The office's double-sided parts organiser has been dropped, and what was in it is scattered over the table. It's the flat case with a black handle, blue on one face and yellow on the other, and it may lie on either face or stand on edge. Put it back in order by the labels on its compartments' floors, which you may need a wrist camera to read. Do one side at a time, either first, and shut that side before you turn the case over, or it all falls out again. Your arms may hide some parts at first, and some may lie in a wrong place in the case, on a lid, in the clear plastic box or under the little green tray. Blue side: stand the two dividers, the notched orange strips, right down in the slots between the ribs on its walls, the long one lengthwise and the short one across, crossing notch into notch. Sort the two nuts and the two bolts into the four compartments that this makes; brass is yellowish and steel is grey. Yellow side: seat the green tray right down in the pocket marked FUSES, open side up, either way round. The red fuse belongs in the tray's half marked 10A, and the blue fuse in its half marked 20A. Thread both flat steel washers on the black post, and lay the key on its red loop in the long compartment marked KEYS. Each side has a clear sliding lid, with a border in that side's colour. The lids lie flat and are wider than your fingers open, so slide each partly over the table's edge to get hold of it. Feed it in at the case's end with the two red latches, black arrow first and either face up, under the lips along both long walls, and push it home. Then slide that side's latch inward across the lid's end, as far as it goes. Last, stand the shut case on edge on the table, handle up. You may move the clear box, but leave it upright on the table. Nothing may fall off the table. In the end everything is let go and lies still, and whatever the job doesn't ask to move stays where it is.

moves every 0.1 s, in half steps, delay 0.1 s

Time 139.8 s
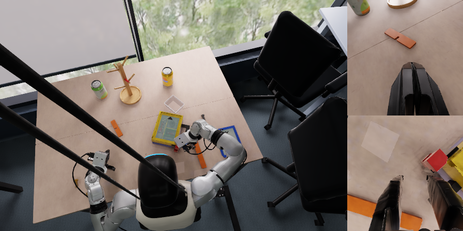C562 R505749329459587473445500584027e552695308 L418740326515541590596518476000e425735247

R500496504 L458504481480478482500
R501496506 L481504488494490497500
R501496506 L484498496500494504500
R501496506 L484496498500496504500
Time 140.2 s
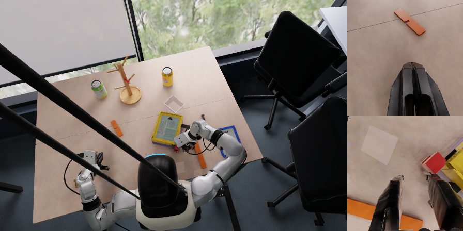C562 R504749329458587473447501585027e552695308 L410741323511554584599497489000e420732252

R502498504 L486494498502496504500
L488496499
L494496499
hold
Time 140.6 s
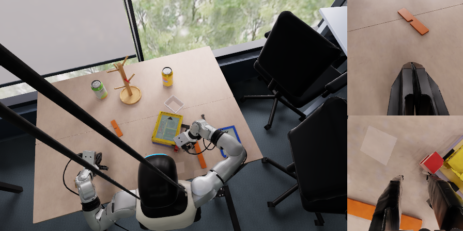C562 R504748329458587473448501585027e552695308 L409740323509554584600498491000e419732252

hold
hold
hold
R500500500500500500473
R500500500500500500473
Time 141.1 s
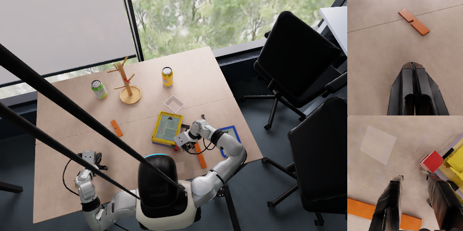C562 R504748329458587474448501585027e552695308 L409740323508554584600498491000e419732252

R500500500500500500486
hold
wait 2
R490500503
R479498504
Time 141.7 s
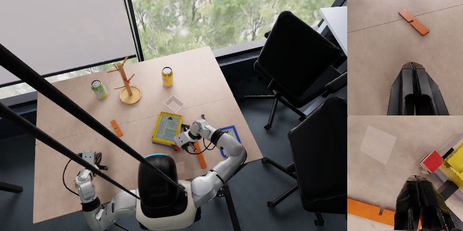C562 R504748329458587474448501585000e552695308 L409740323508554584600498491000e419732252

R471500507
R469500506
R473500507
R475500507
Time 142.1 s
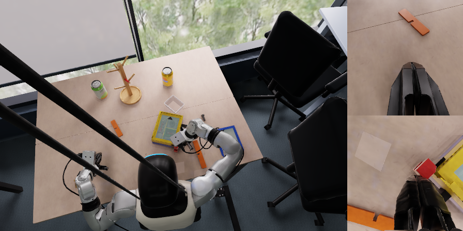C562 R500748330458587473448501585000e549695310 L409740323508554584600498491000e419732252

R479500506
R479498506
R485498504
R490498503
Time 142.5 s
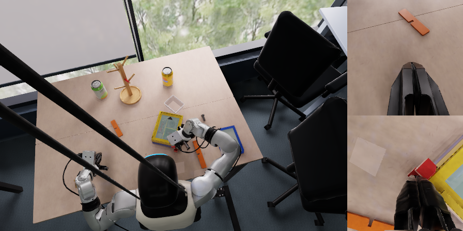C562 R497748331458587473448502586000e547696312 L409740323508554584600498491000e419732252

R494498501
R496498502
R494498501
R494498501
R496500502
hold
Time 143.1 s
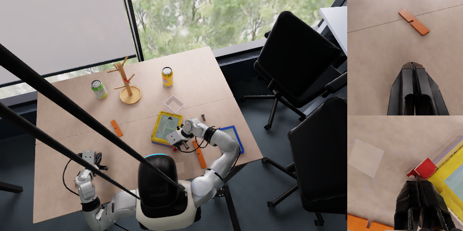C562 R496748331458587473448501586000e547695312 L409740323508554584600498491000e420732253

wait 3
R516484500496506502500 L543492529504500480529
R532470500492512503500 L588486559511498461529
R529454497475530507500 L626486575508506451521
R511450493460542511500 L635494568497512457500
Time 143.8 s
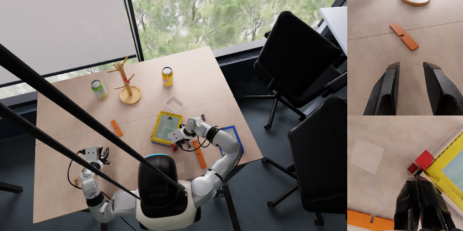C562 R499745332455585474453502588000e548694311 L417737331514545588599485492027e422736261

R500448498444556515500 L613498552491518475500
R500448502436562516500 L600498536490522483500
R503448506431564518500 L585498528493520489500
R505450507431564518500 L587492531495522489500
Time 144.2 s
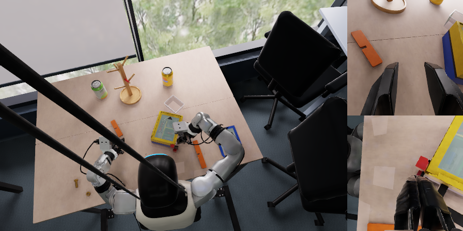C562 R499737332439572467481527594000e550693309 L433735340525544586595470488029e428739277

R509454511431564520500 L608488539495526493500
R510458513429562520500 L633482548494532497500
R516464520429562522500 L654482547493536505500
R519468522431564520500 L654484545492536513500e527464574
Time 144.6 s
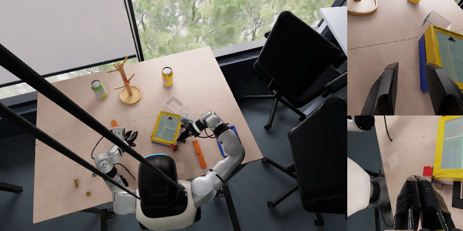C562 R500729335419551470509561579000e551693309 L451733348537545582591466477029e433737287

R531476528437570519500 L657490539491534521500e530456572
R540482533442574513500 L657496535493530527500
R560498535464578498500 L660508525492524535500
R575510533484578480500 L652518522491518541500
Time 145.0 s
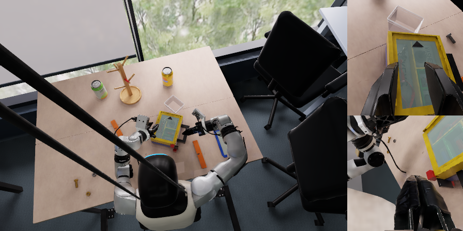C562 R506726340408538493531584545000e554694305 L477730356545552572589476462029e441730300

R568516518503560472500e551536430 L640540509482504546500e597444546
R544502505517534474500 L631558499476494550500e609440531
R531476512531520474500 L595564481469486541500
R533478512532518472500 L560560473468482530500
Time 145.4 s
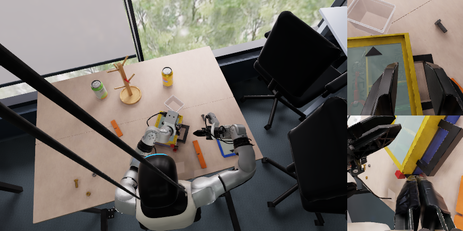C562 R518734343419554523559576527000e562700294 L502736356533570563592492461029e458722307

R548492504541522459500 L532554470469478524500
R565504496551526446500 L534546468471480521500
R570506490564524437500 L522526481482488514500
R567496494574520436500 L509508493495494507500
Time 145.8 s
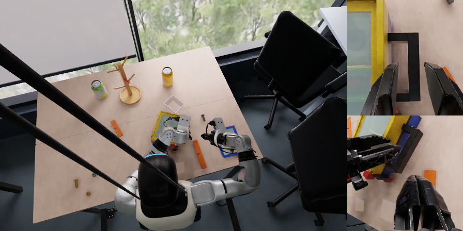C562 R529738341440567545580553528000e565707282 L509746351516585550596498473029e469718306

R573496493580516435500 L504494500
R578502485580516433500 L506488503506502503500
R554498490554508450500 L506488503506504503500
R523490497528500467500 L506488503506504503500
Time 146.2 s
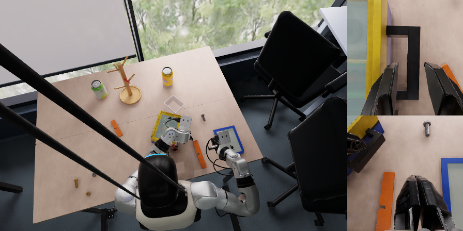C562 R541741338469556577595513529000e564717263 L509748350513586549597499476029e470718306

R502490502508494485500 L506492501
R498504496499496494500 L506494501
R499506494498496496500 L504494500
R497508494497496496500
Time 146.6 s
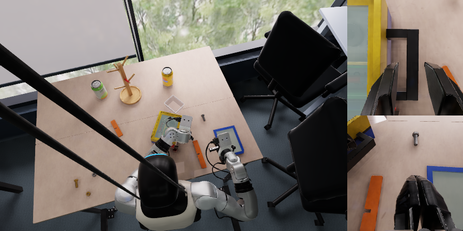C562 R543739339474552582596502529000e562719260 L509747351513586550597500475029e471717306

R497508494
R497506496
R498506496
R498504498
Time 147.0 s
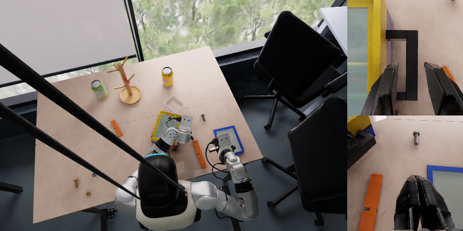C562 R543739338474553581595501530000e562718260 L509746351513585550597500475029e471717306

hold
hold
hold
hold
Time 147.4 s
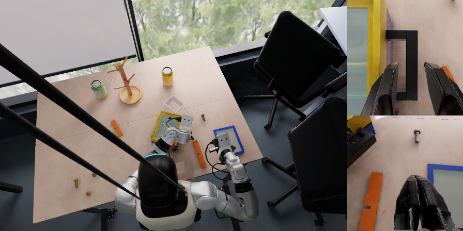C562 R543740338474553580595501531000e563718260 L509746351513585550597501474029e471717306

L505520509
L508538517
L506546517
L501546512
L499542508
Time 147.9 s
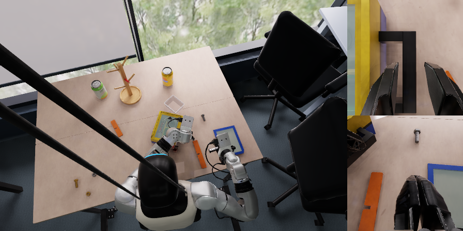C562 R543740338474553580595501531000e563718260 L511752352513586550596500474029e471716307

L498542504
L498528502
L498514500
L498506500
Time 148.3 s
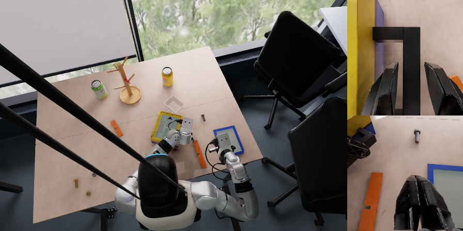C562 R543740338474553580595501531000e563718260 L511757353513585550597501474029e471717306

L500504500
hold
hold
hold
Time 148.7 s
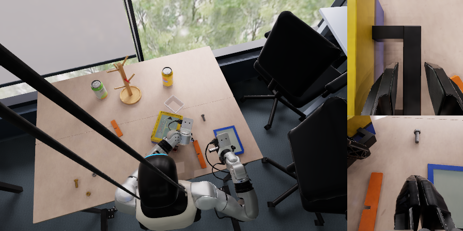C562 R543740338474553580595501531000e563718260 L511758353513586550597501474029e471717306

L498502500500502500472
L496502500498502500472
L498500500498502498485
L496500500500500500486
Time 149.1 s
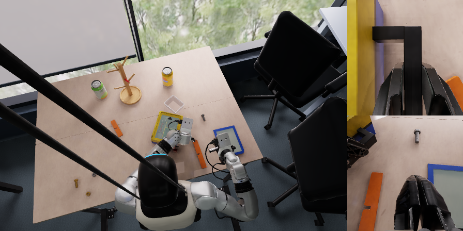C562 R543740338474553580595501531000e563718260 L511758353513585550597500474016e471717306

L496500500500500500486
L496500502500500502486
hold
hold
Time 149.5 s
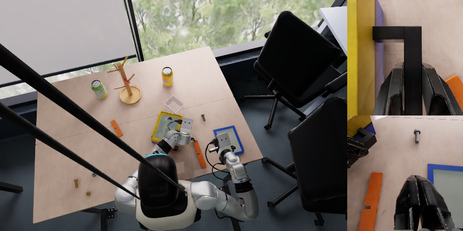C562 R543740338474553580595501531000e563718260 L511758353514585550596500473016e471718306

hold
hold
L496476502499498494490
L494450503497496490490
L489422511493492471490
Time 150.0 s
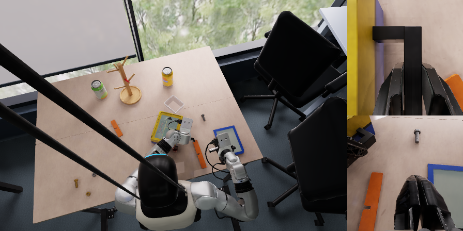C562 R543740338474553580595501531000e563718260 L510757353515586548596498474016e470717306

L483404522493488457490
L485398524494488445490
L481404524495488443490
L477412523495488441490
